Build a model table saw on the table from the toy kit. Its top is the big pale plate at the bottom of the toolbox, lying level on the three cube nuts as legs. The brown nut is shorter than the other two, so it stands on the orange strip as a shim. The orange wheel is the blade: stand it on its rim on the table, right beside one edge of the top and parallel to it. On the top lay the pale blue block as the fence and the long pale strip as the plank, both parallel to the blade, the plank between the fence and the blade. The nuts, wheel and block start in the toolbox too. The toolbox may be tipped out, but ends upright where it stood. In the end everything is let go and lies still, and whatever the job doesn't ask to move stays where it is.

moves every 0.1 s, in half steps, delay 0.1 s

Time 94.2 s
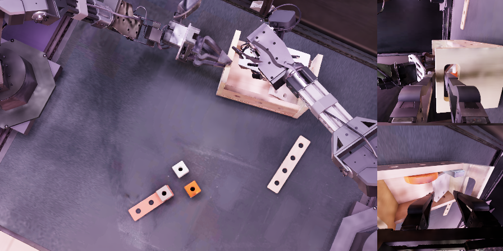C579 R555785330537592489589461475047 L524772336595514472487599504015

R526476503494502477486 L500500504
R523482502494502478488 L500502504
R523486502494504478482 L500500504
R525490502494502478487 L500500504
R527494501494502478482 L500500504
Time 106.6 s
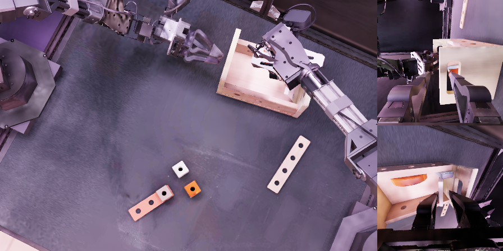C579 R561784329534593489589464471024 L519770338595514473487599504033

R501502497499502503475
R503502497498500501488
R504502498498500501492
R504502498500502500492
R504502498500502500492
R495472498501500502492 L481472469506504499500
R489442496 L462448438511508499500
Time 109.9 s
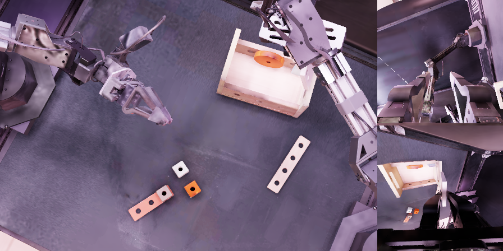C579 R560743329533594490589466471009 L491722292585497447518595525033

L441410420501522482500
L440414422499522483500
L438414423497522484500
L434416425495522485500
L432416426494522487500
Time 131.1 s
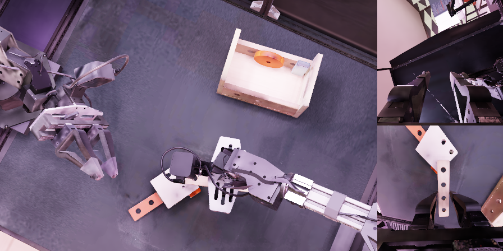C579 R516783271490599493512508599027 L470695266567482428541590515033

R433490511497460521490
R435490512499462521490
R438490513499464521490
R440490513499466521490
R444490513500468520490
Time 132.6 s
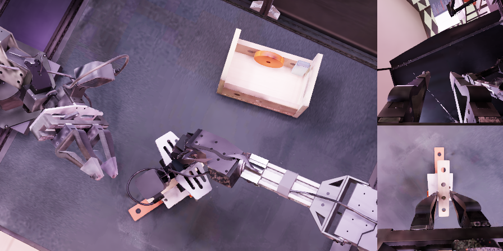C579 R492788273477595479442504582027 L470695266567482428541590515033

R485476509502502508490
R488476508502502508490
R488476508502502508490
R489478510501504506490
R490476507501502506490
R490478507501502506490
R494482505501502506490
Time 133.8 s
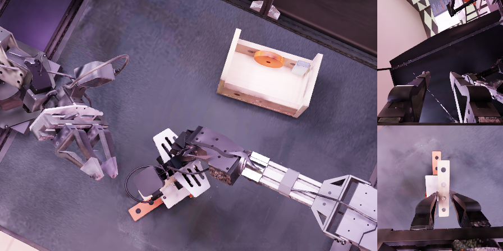C579 R490786274473594479442501582027 L470695266567482428541590515033

hold
R502510499
R505524497499500498490
R509534496
R515544493496500495490
R516552492495500494490
R515552495495502494490
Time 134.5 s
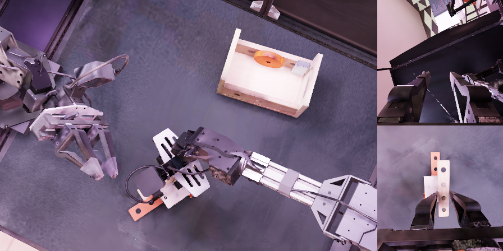C579 R490787275471594480442499581027 L470695266567482428541590515033

R515548493497500493490
R513538494497500493490
R514532491497500493490
R510524493497500495490
R506518495
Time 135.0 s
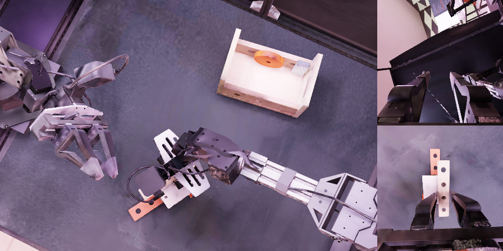C579 R490791275471594480442500582027 L470695266567482428541590515033

R506520495497500495514
R508520494497500495512
R506520495497500495508
R506518495
R506520495
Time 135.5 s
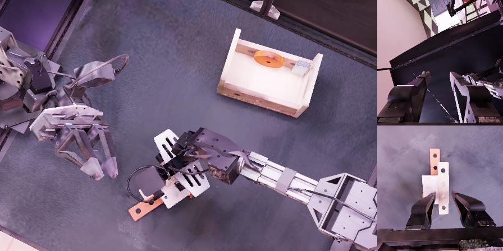C579 R490791275471594480442500582038 L470695266567482428541590515033

R506520495
R504480498
R500440500500500500500
R523414527504512494500
R550400552505522487500
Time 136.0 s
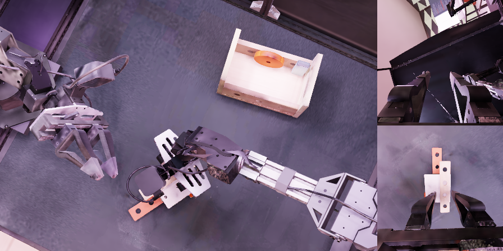C579 R491788275475594479443503582038 L470695266567482428541590515033

R569400567506528480488
R578406574507530477488
R551436547505518487492
R522464523505508496500
R503482505
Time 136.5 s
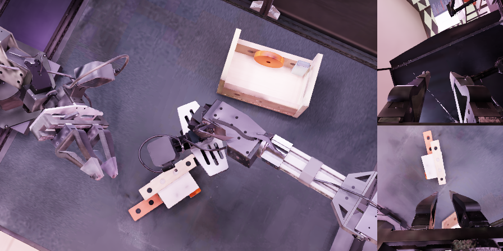C579 R504772286485598485459508591026 L470695266567482428541590515033

R496484500
R495484498
R496484500
R497490499
R498494496
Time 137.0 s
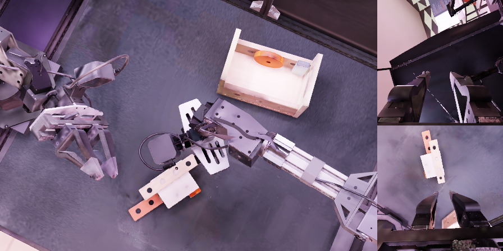C579 R505771287484598486459507591026 L470695266567482428541590515033

R498498496
hold
hold
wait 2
R513504518500504496500
R547512568504518485500
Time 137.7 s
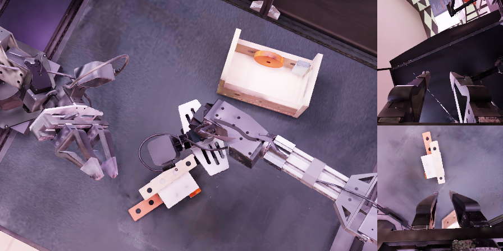C579 R504770286484598486459506591026 L470695266567482428541590515033

R598520635508536470500
R658532693509556454500
R710532714510568445500
R652522641506546462500
R665518622504546461500
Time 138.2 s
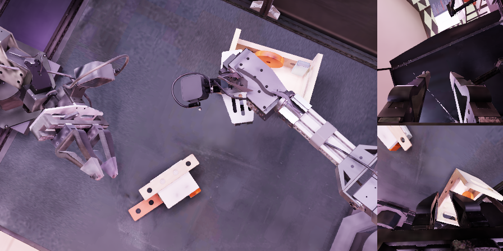C579 R532773317507600494493506600026 L470695266567482428541590515033

R677512610504550456500
R695512606503554454500
R656508575502544466500
R580506535501522482500
R524508509498504492500
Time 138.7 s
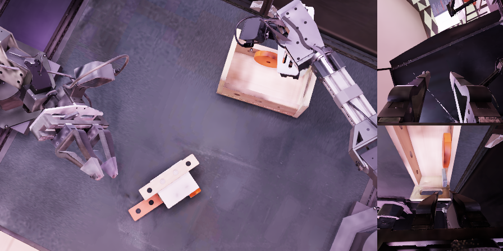C579 R566773338530595491529500596026 L470695266567482428541590515033

R504510500
R503510501
R503510501
R503510501
R503508501
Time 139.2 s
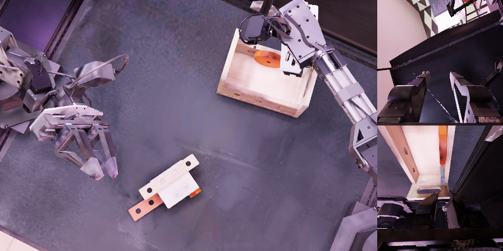C579 R567773338532594490530499595026 L470695266567482428541590515033

R501504502
hold
hold
hold
hold
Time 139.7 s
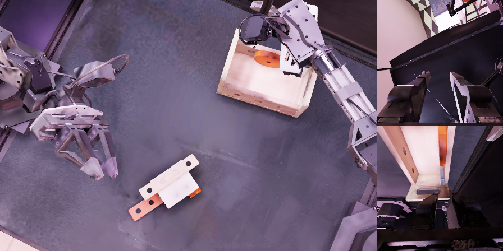C579 R567774339533594490530500595026 L470695266567482428541590515033

R501512497
R503524497
R504534494
R505540491497500497500
R505540491
R505542491
R505534491
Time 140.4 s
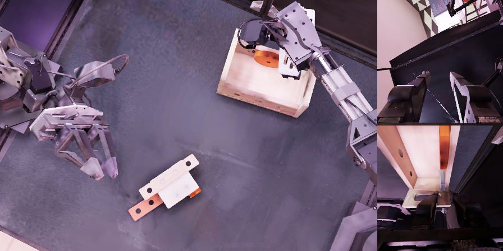C579 R567780339533594490528500596026 L470695266567482428541590515033

R505528491
R505526491
R504518494
R504512494
R503506497
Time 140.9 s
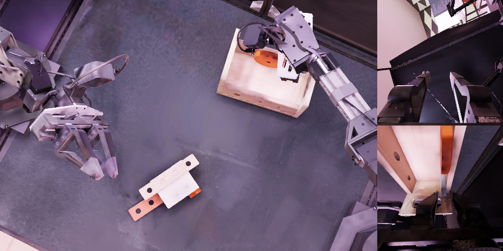C579 R568784338533594490528500596026 L470695266567482428541590515033

R502502499
R502502499500502500479
R500500500500502500479
R500500500500502500491
R500500500500502500494
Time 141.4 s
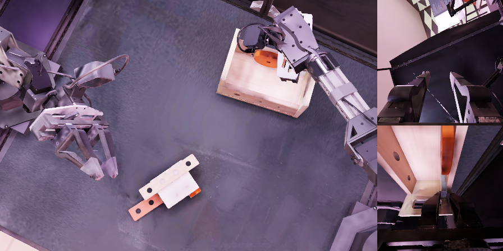C579 R568785338533594489528501596012 L470695266567482428541590515033

R500500500500502500494
R500500500500502500494
R501470502503502501490
R498438505
R500418504
R499406503
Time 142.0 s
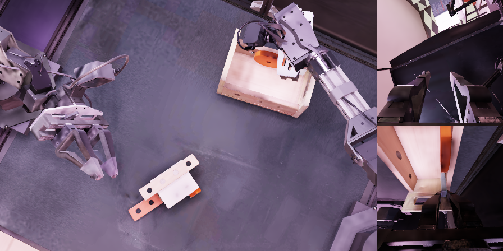C579 R567780338534593488530501595012 L470695266567482428541590515033

R477408473500494515490
R452408443497488526490
R431404428496484535490
R423404424495482537490
R450436448496488524490
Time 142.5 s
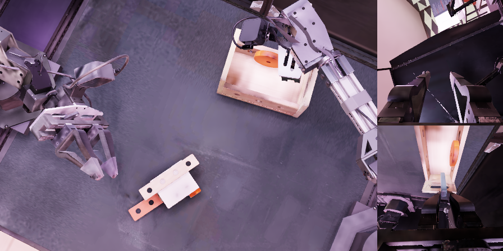C579 R559762331520597489524506597012 L470695266567482428541590515033

R480470472498494510490
R498492490
R502494495
R501494493
R501494493
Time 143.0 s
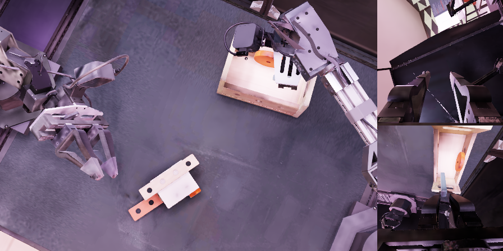C579 R554756327513598489520508598012 L470695266567482428541590515033

R502496495
hold
hold
hold
hold
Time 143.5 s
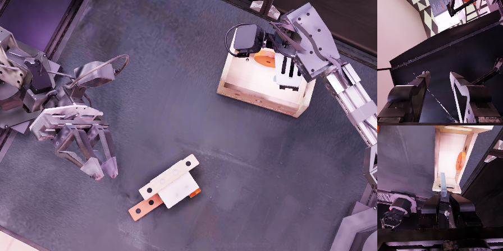C579 R554756326513599489520508598012 L470695266567482428541590515033

R495502498499498503490
R486510489494492507490
R474524477488484512490
R457534465482476519490
R444542451477470526490
R432552439473464532490
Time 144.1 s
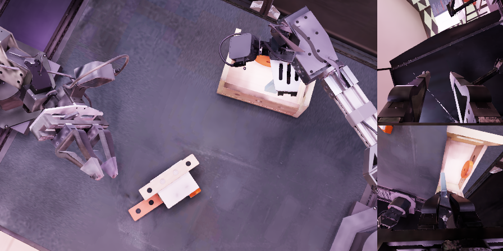C579 R549759321506598482507517598012 L470695266567482428541590515033

R422556426470462540490
R415558416468462546490
R413556408468464550490
R411554403467466553490
R412548400469470556490
